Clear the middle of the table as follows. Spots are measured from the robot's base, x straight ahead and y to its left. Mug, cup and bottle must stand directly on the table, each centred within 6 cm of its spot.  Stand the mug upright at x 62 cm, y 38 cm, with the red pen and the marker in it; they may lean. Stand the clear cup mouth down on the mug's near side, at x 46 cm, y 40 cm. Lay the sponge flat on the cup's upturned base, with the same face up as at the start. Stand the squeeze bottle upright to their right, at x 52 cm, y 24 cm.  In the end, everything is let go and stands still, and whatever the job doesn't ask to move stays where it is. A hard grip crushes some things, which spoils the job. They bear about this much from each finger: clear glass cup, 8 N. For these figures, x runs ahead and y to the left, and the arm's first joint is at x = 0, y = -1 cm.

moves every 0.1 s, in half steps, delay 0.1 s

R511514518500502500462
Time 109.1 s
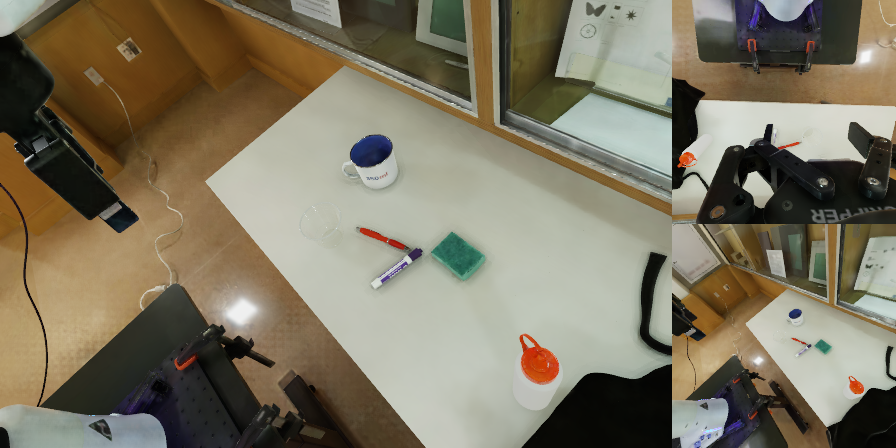C551 R424558308485599498432491573088e341488235

R520526536501502498462
R530542556501504498464
R536554571499506497475
R537560580498508499485
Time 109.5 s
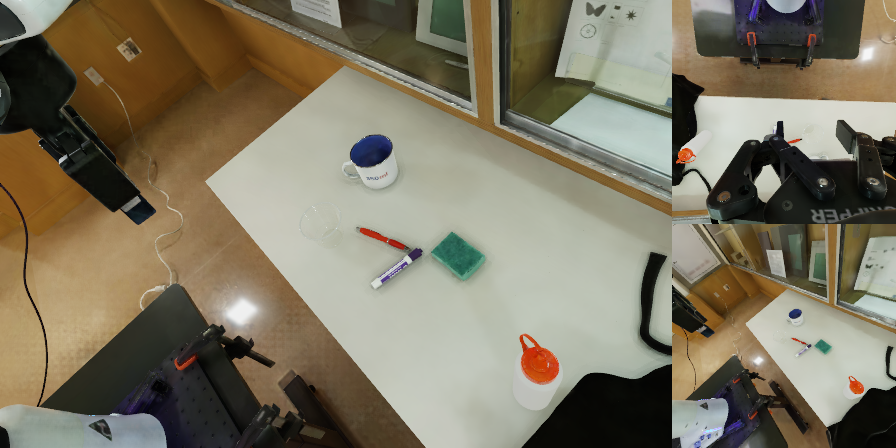C551 R428563313487599498432492573055e344487238

R531548567500508500495
R532546568500508500500
R536542571502508501500
R539544578503508499500
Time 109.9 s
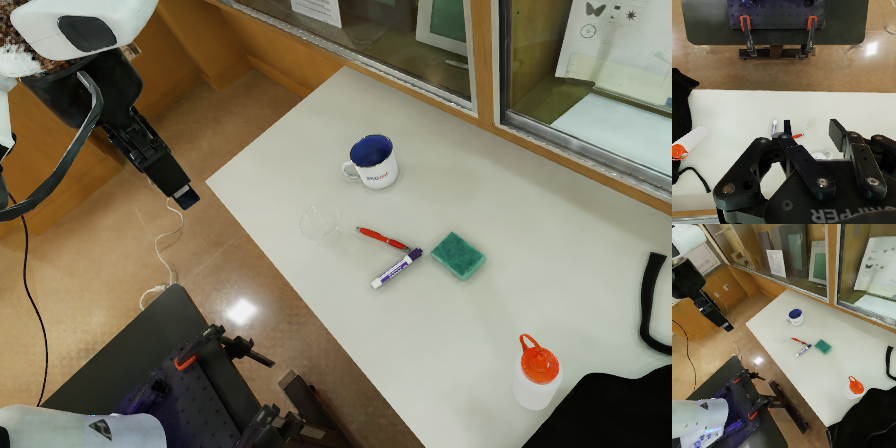C551 R432572321488599498434494575050e351484245

R534536570502506501500
R533540572500506500500
R536542575500508500500
R541548581501508498500
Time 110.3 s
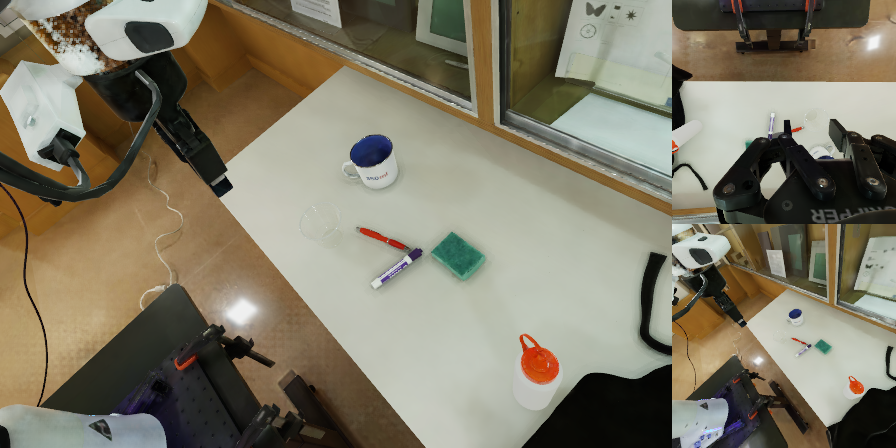C551 R437579330490599498436495576050e358482252

R534540570502508501500
R536544571502508501500
R537548573502508501500
R539554578503508499500
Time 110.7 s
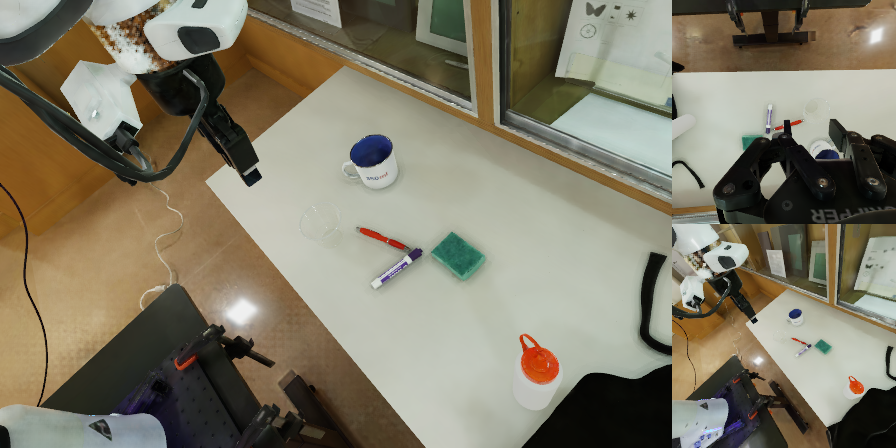C551 R442586338491600499437495578050e366482259

R532544568500508500500
R534548568500508500500
R537550571501508498500
R542556577501508498500
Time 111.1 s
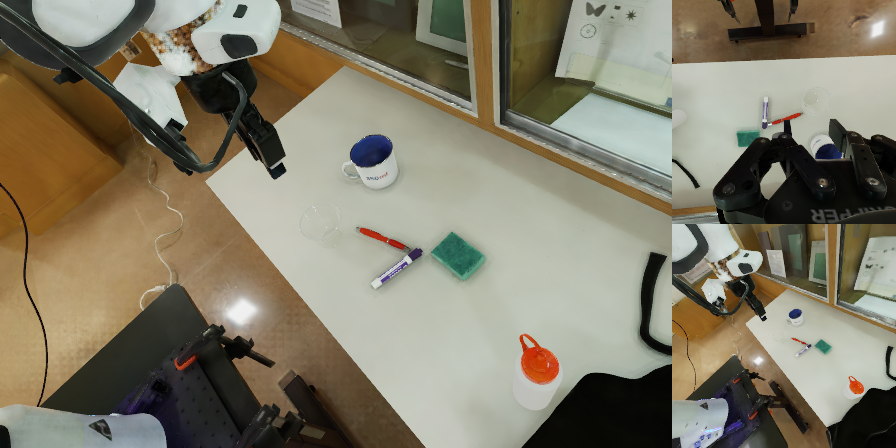C551 R446594347492600499440496580050e374483267

R536548564501506498500
R537552565501506498500
R541554568499506497500
R544560571499508497500
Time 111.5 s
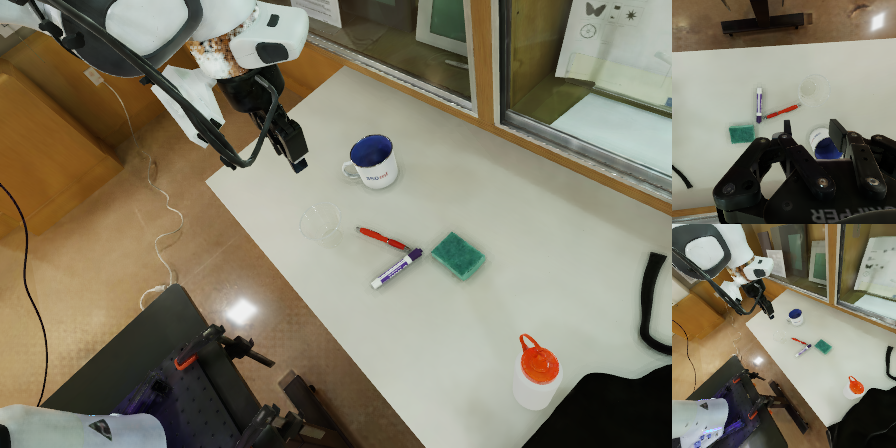C551 R450602355492600500442495581050e381485275

R538550563499506497500
R541554562499506496500
R542558564497506495500
R545562568497506495500
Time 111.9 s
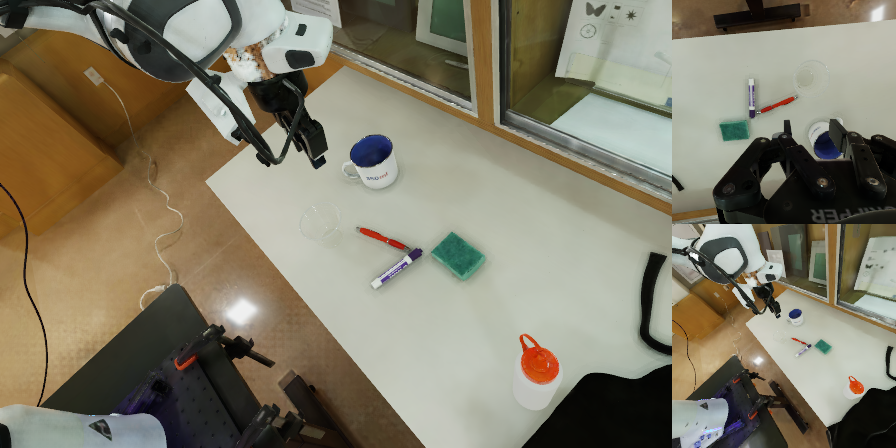C551 R454611363493600501444496583050e388490283

R539554559497506495500
R541558562499506496500
R543560563499506496500
R545566568497506495500
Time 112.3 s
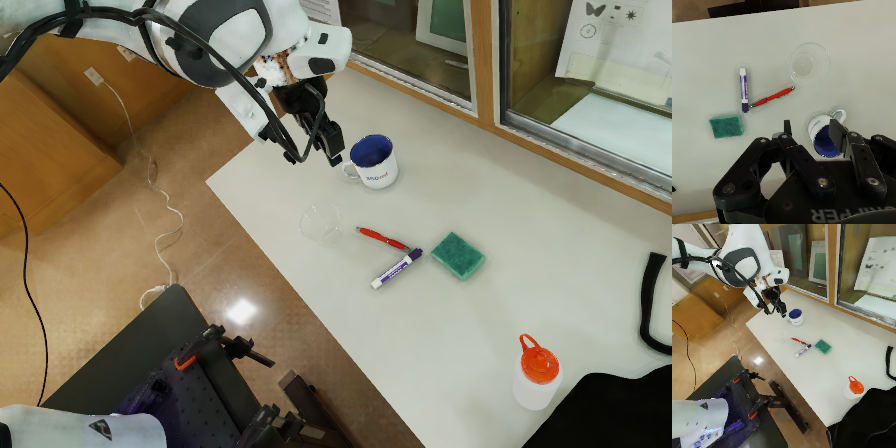C551 R458619370494600501446496584050e395495290

R542556558497506495500
R543560561498506493500
R544562563498506493500
R548568566498506493500
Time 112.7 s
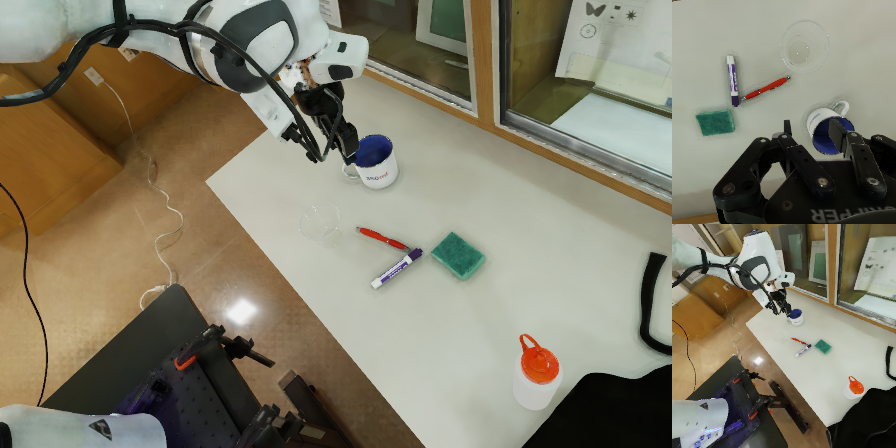C551 R462628378495600500448497585050e400502298

R543558556500506494500
R546562557500506494500
R545560555498506493500
R546556553498506493500
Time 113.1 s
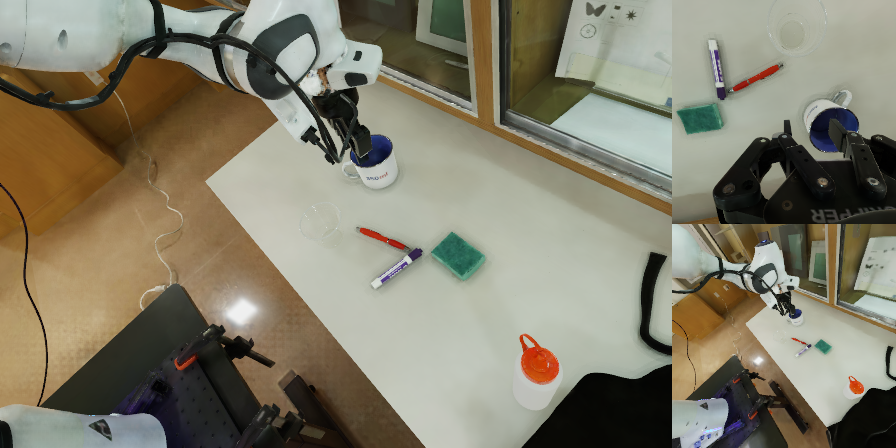C551 R466637385496600501450498587050e405510304

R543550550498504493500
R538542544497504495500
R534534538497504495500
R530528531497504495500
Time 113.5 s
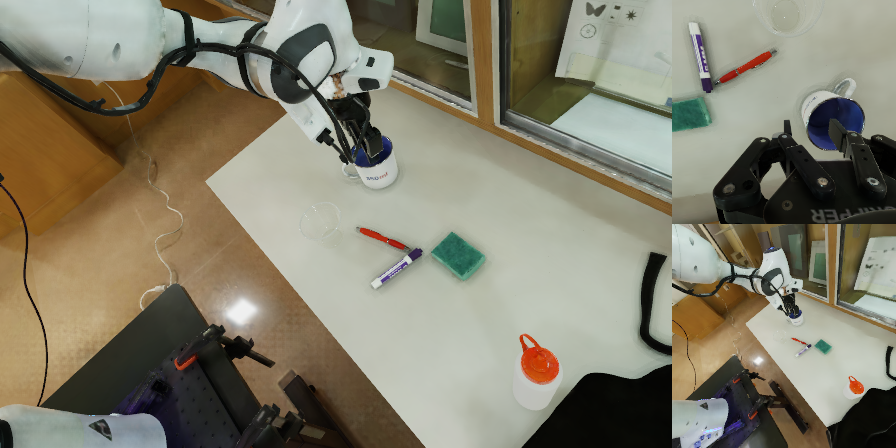C551 R469644391497600501451498587050e408517309

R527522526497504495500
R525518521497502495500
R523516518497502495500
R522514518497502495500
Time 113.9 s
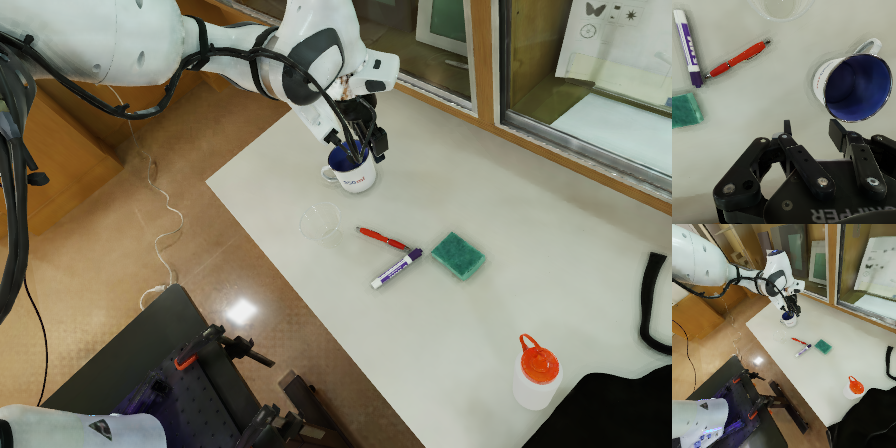C551 R471648394498600501452498588050e409521311

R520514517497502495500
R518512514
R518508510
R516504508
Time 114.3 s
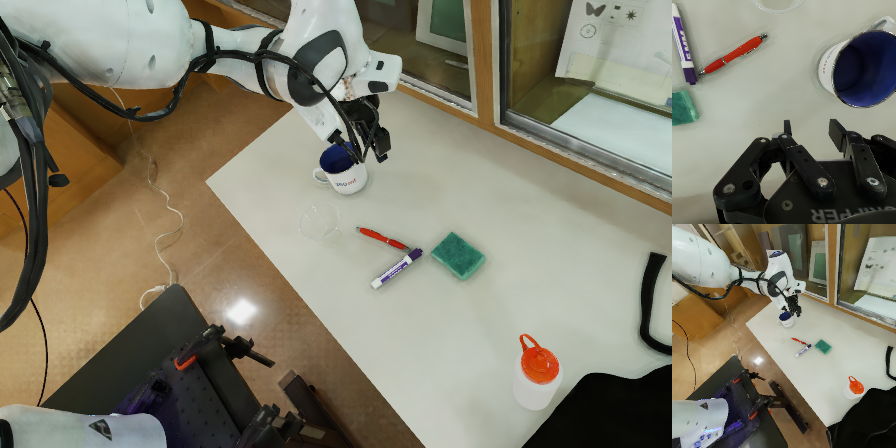C551 R471649395498600501452498588050e409523312

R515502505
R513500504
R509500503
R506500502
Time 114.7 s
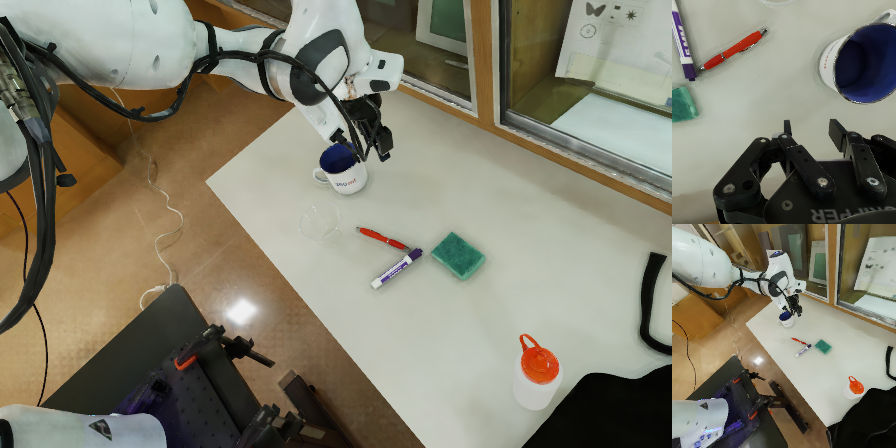C551 R473649396500600501453499588050e410525313

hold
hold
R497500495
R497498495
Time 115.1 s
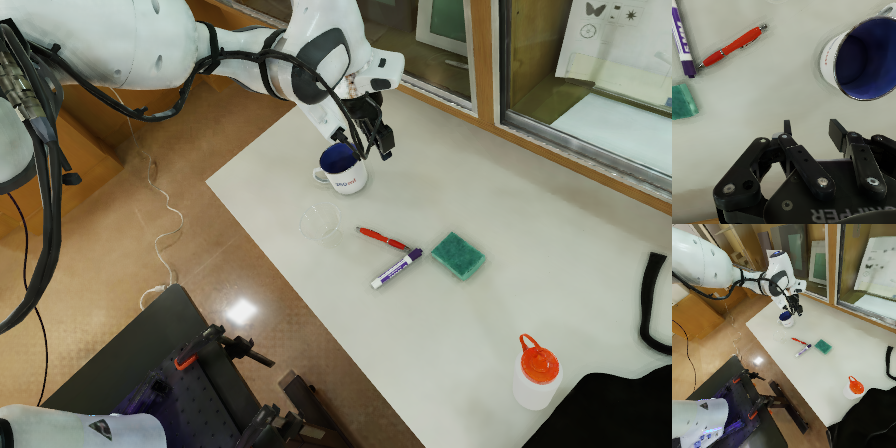C551 R473650396501600501453500588050e409525314

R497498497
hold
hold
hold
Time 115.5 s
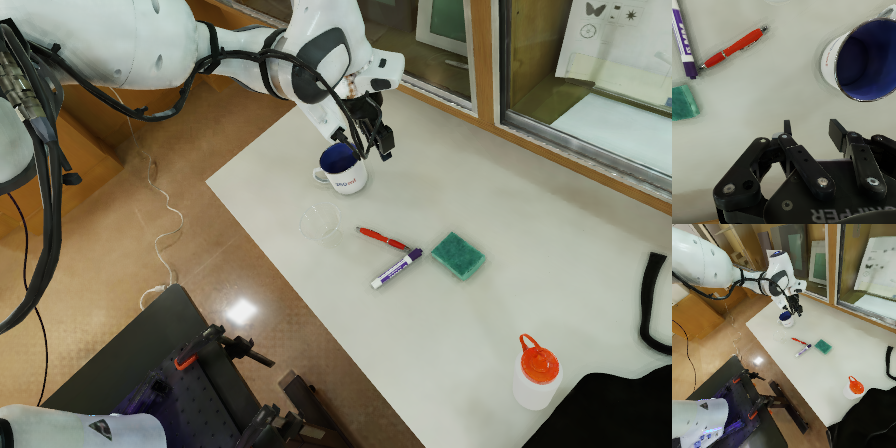C551 R473650396500600500453500588050e409525314

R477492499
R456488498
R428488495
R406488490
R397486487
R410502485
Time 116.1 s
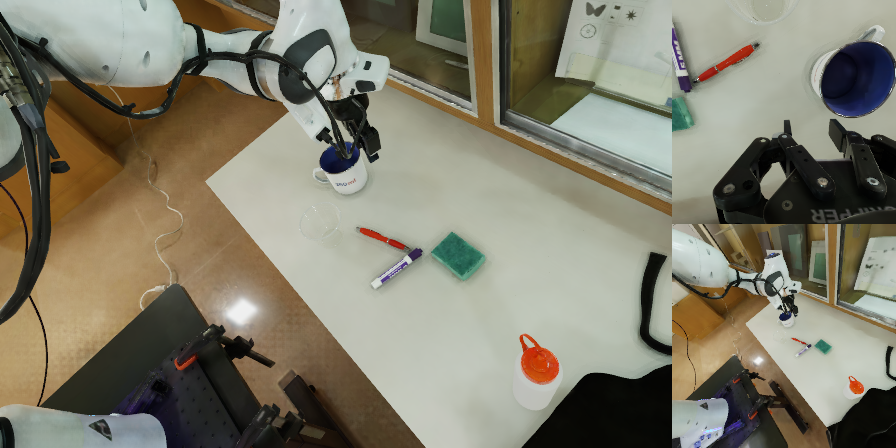C551 R463650397499600498453501588050e406523315

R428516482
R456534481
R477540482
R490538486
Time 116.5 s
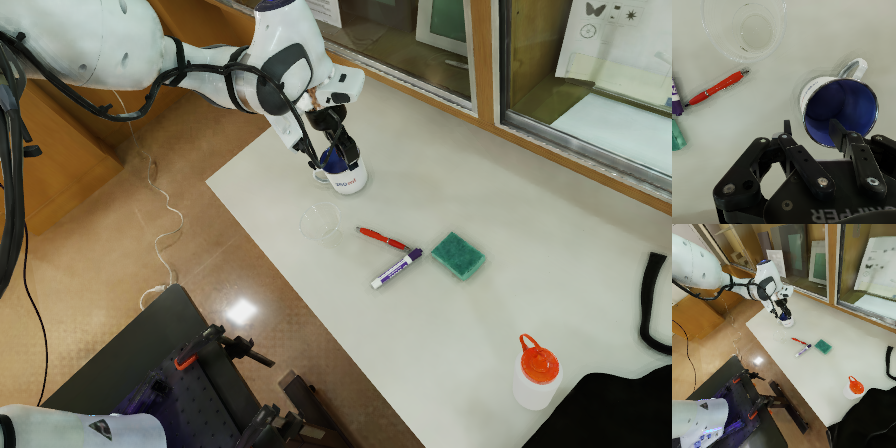C551 R454654396499600498453502588050e403520315

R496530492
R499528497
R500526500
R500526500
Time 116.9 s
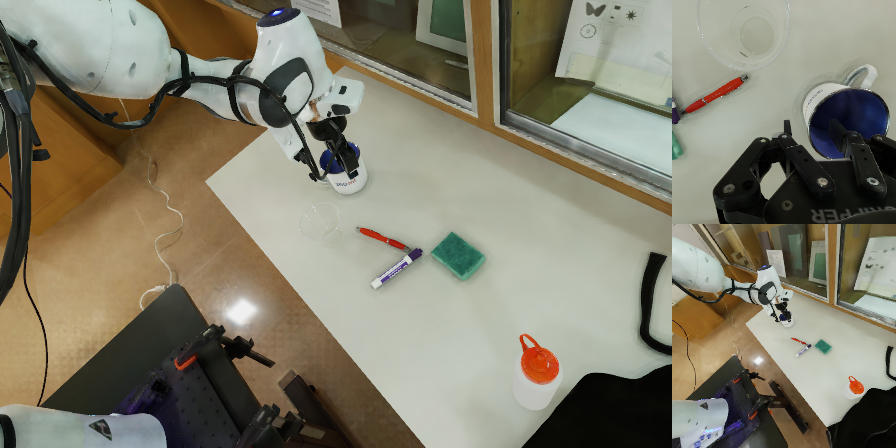C551 R453658395499600498453501588050e403522316

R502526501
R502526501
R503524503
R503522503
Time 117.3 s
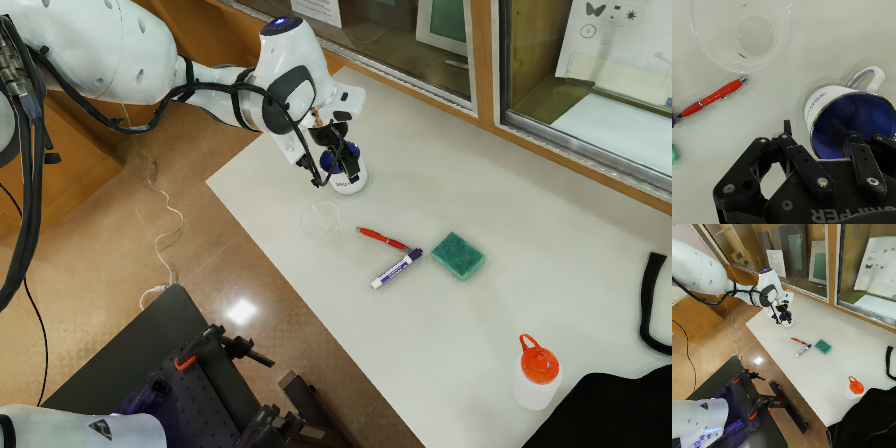C551 R453661395499600498453501588050e404523317

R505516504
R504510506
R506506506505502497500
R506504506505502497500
